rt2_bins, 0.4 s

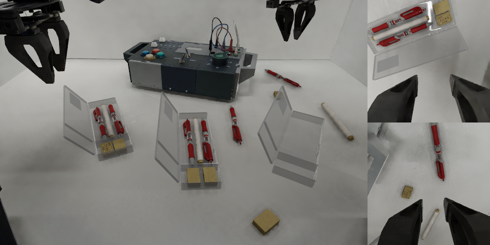R 521 -288 148, -7 -13 -99, 26 -96 10, 27. L 247 231 172, 1 0 -100, -100 -4 -1, 40. Camera -104 13 312, 81 0 -59, -1 -100 0

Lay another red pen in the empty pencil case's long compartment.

0 144 118 96 142 122 152 152 128 128 128 128 128 128 108
